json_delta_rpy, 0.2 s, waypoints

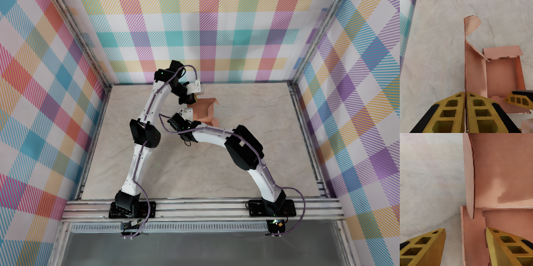R 409 68 66, 71 3 -70, 4 -100 -1, 47. L 495 26 161, 11 -60 -79, -99 -5 -11, 1. Camera -162 0 963, 50 0 -86, -1 -100 -1

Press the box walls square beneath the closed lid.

{"right": {"position": {"x": -7.6, "y": -1.0, "z": -10.7}, "rotation": {"roll": -1.3, "pitch": 3.2, "yaw": 1.5}, "grip": 0.50}, "left": {"position": {"x": 1.3, "y": -0.8, "z": 1.9}, "rotation": {"roll": -0.3, "pitch": -0.3, "yaw": 0.0}, "grip": 0.00}}
